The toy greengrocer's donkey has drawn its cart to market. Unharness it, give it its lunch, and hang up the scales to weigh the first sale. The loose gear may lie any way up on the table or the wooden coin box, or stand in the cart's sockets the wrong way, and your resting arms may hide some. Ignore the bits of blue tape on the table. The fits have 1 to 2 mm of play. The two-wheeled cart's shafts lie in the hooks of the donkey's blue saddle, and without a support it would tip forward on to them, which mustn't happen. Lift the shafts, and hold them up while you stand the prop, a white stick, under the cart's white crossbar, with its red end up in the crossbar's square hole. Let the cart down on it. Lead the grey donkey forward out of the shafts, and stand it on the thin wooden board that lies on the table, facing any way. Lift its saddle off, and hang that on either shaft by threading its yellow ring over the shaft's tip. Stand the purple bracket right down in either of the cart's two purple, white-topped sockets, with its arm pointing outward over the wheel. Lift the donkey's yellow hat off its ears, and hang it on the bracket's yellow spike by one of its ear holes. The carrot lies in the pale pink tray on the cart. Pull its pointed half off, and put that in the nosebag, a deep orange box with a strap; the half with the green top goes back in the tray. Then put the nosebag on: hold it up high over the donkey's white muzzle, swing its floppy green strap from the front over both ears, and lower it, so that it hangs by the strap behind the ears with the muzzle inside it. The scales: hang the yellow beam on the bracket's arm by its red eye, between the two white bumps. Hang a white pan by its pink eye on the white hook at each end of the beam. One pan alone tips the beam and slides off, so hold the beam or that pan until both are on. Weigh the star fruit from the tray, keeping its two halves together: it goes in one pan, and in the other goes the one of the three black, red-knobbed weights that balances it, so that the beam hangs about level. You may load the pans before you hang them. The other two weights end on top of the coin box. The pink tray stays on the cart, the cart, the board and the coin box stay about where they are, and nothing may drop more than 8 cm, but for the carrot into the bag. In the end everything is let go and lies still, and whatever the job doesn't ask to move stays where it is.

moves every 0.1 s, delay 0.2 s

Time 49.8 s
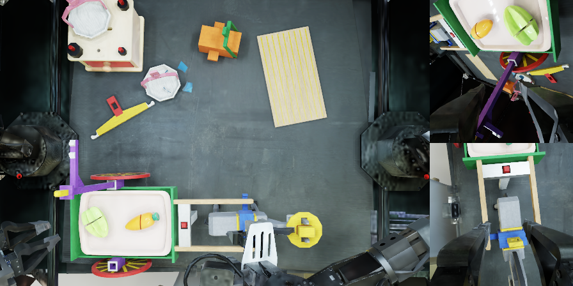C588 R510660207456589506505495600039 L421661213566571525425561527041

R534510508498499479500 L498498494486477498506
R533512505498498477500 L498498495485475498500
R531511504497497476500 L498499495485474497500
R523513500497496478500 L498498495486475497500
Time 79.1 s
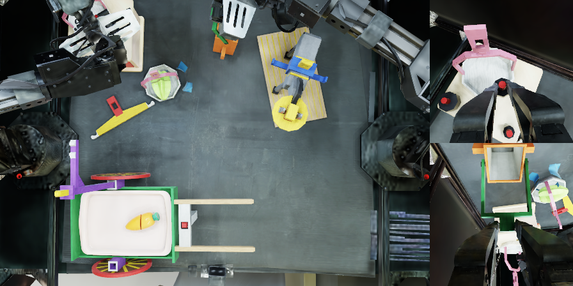C588 R497668324462592508482502402017 L435673322464564568588499548009

R522498491499472495490 L496503498
R524498494500471493490 L498503498
R519499491502470491490 L498503499
R513503488503470488490 L499503499
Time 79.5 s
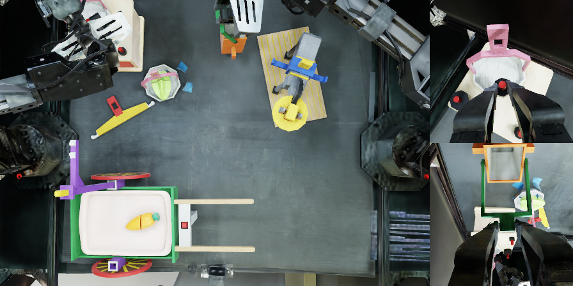C588 R502667320465594497512502401017 L433673321463564567588499548009

R508507486505471486490 L499502499
R504507483507471484490
R501509480510471483490
R499510480513472483490
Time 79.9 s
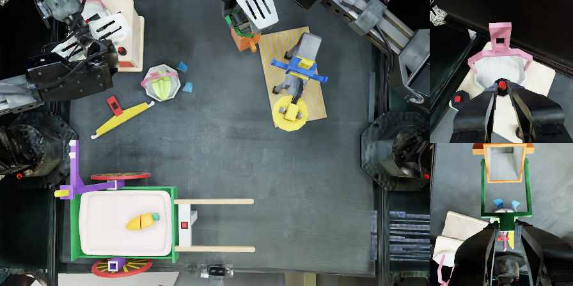C588 R507669316484598492553502415017 L432674321463564567587500549009

R498511481516474484490
R497511482518475484490
R497513484520476485490
R498517485522477485490
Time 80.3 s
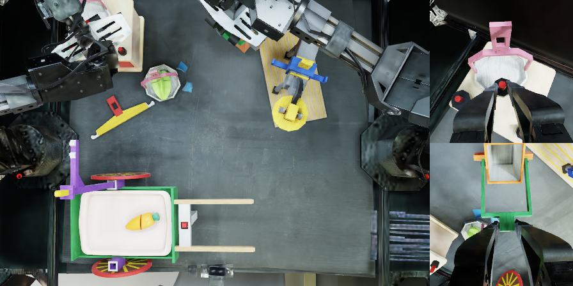C588 R506672310501600505576502436017 L432674321463564567587500548009

R499519487524479486490
R499516489526479488490
R499513491528479491490
R499511493529479493490
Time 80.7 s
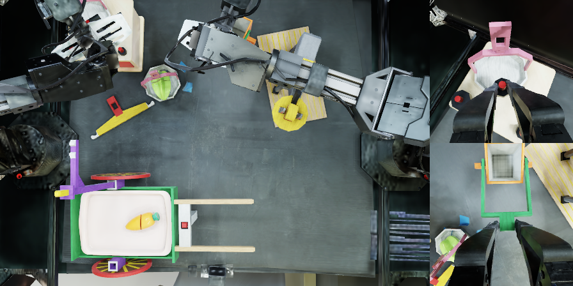C588 R504680305513594532592501461017 L432674321463564567588500548009

R497512497530480495490
R496512500530481496490
R497509501525484497490
R497505501521487498490
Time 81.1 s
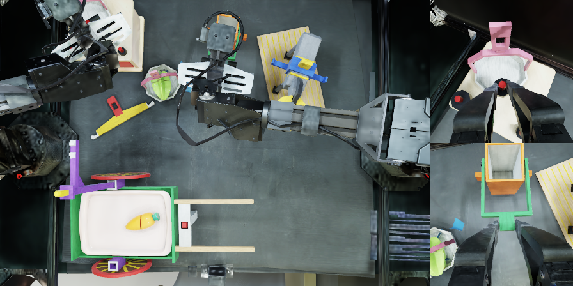C588 R502689302507573568599501489017 L432674321463564567588500548009

R500500502513493500490
R502498502507497500490
R503496502503499500490
R503496501
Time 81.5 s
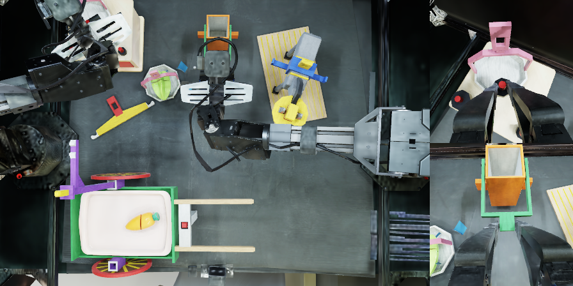C588 R501691302500561579600501500017 L432674321463564567588500548009

R504496501
R503496501
R502495500
R501495500
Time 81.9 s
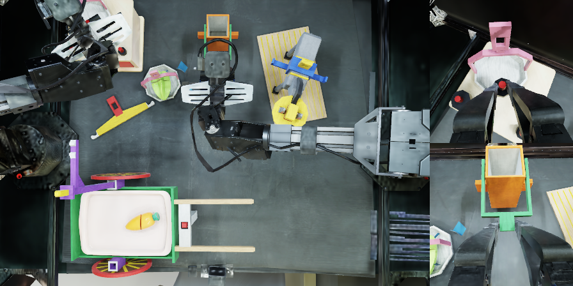C588 R502691303500560580600500500017 L432674321463564567588500548009

R501497500
hold
hold
hold
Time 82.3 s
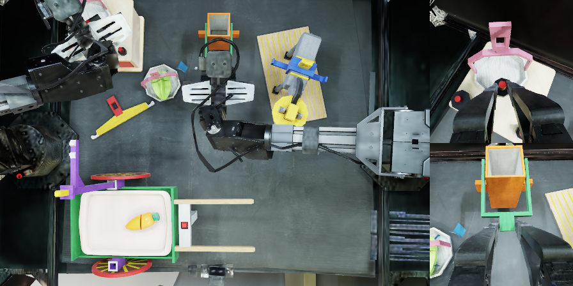C588 R502690303499560580600501500017 L432674321463564567588500548009

hold
R499506500 L497507506
R500514500 L494514512499500500492
R500520501501499499490 L491518517
R500523501 L488520520498499499492
R500520501 L488520518
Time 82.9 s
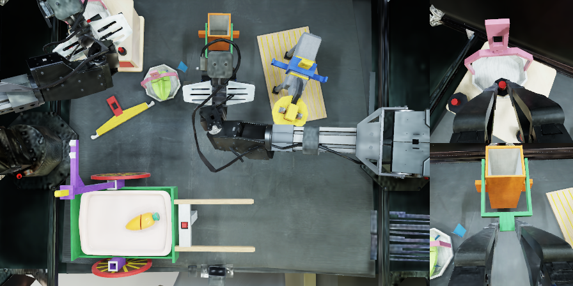C588 R502692303498559581600503500017 L431677323464564567588500547009

R500514500 L490519516
R501511500 L493512510
R501510500 L496506505
R501510500 L498502503
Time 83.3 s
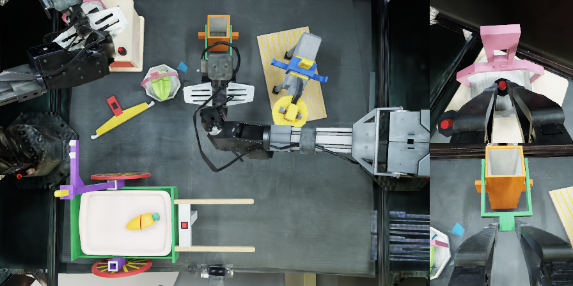C588 R502694303498559581600502501017 L428683329464565567588500547009

R501510500 L498502502
R501508500499500499516 L498501502
R500504500499500499516 L498501501
R500502501500500500511
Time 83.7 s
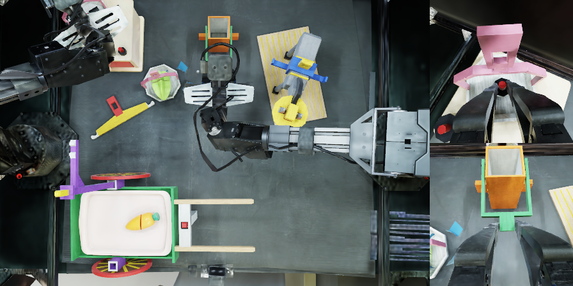C588 R502696303498559581600501501020 L428684329464565567588500547009

hold
hold
hold
hold
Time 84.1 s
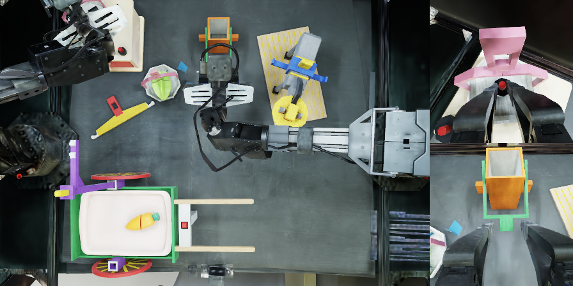C588 R502697303498559581600501501032 L428684329464565566588500548009

L500500500500500500514
L500500500500500500514
L500500500500500500510
hold
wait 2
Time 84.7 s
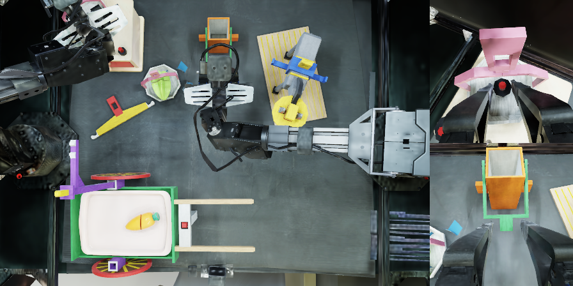C588 R502697303498559581600501501032 L428684329464565566588500548021

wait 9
R501494491 L504493493
R500487482 L508486486
R500478475 L514479480
R497469470499500502500 L519472477
R495454488495504508500 L528469476498507496500
R494445506492508513500 L535469477496511495500
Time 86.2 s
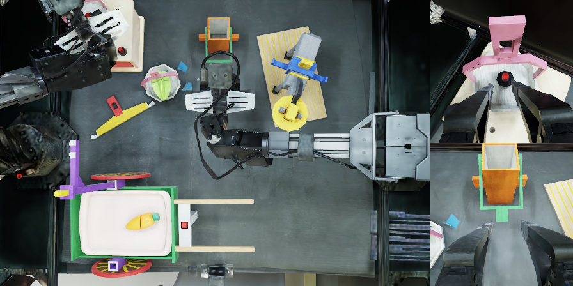C588 R503695298501559581600499500032 L429681325462565565587502549021

R497442520490510515500 L539471478495514494500
R502445525489510514500 L538475477494515495500
R507450522487509512505 L535477476493516496500
R510452517486508511505 L532478474492516498500
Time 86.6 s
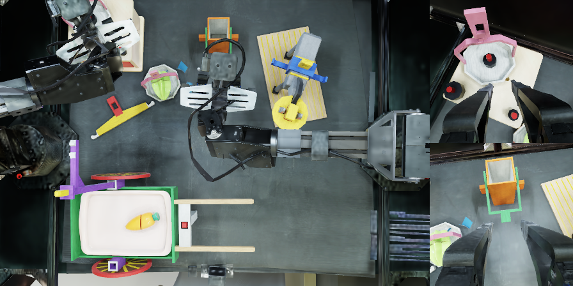C588 R502681298501566575599508492032 L440672317472570566593502538021

R515455513484506510505 L530480473491517499500
R518458511483505509500 L528482472491518499500
R523463508481504508500 L526484471490519500500
R526467505480503507500 L524485469489519501500
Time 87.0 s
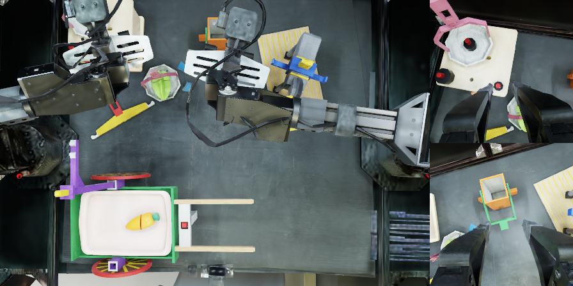C588 R507668304501581559597515479038 L451667307485578561599506516021

R529471501481501506500 L522487468489520502500
R531475498481500506500 L520488467489521502500
R535481495482500505500 L519489466488522502500
R539488492482500503500 L517490466488523503500
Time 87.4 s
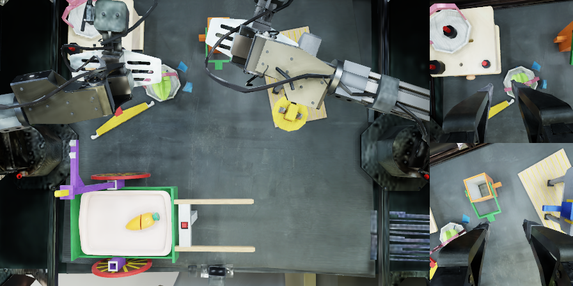C588 R516661305499591541595513473038 L456665298493584553599512494021

R540494490484500501500 L514492467489523503500
R539497489485500501500 L512493467489522503500
R542503486485501500500 L511494467489522502500
R546507484485502499500 L509495466489522502500
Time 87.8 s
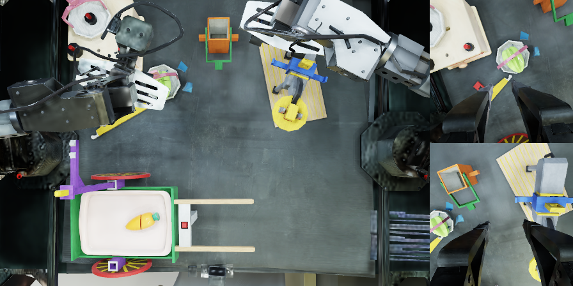C588 R532657302498598518595507470038 L461665286500592540591516462021

R539506486488502499500 L507497465490523503500
R531505489490501500500 L506497462489524504500
R516503493494500500500 L504498461489524503500
R506501497 L503500463490523503500
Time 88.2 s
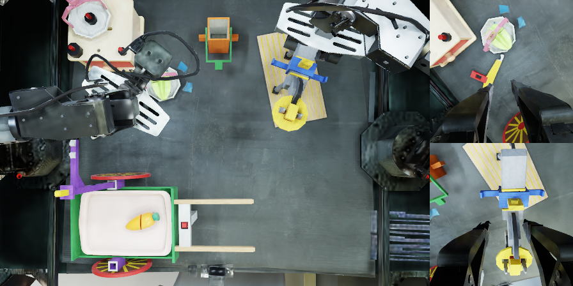C588 R545660298500600505594501467038 L462666277502596528578516440021

L501502463491522503500
L498504462491522505500
R499498499 L494508459490523506500
L492511458490524507500
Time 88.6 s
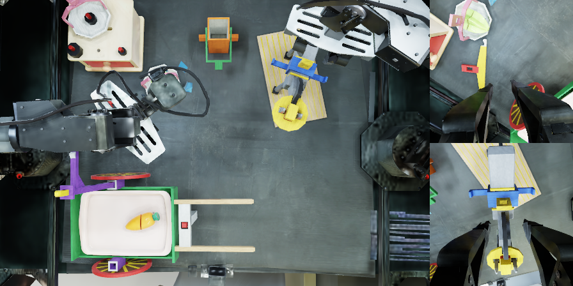C588 R548660296501600501594499466038 L462667264502599515555512417021

L490513458491523507500
L490513460492521507500
L486516459492522509500
L482519457492523510500
